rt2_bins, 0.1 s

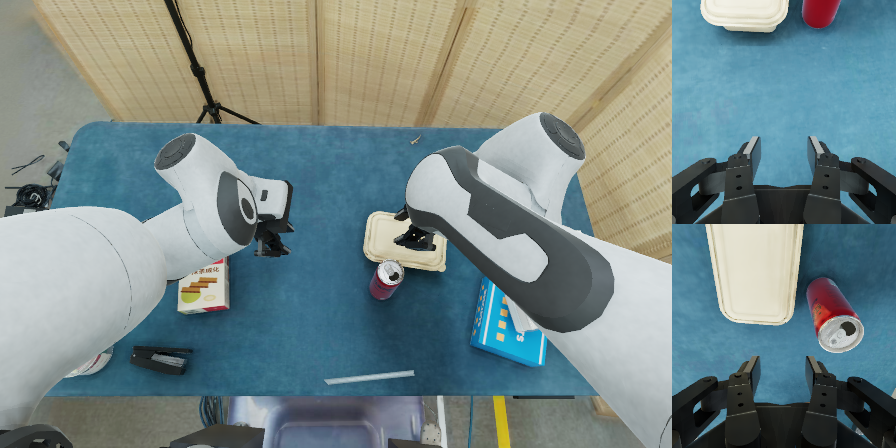R 488 -101 216, 1 37 -93, -100 1 -1, 41. L 480 133 123, 0 -37 -93, -100 1 -1, 41. Camera 209 17 840, 40 1 -92, 9 -100 2

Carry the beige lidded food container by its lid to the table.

0 130 120 123 128 128 127 131 131 121 128 128 128 128 130
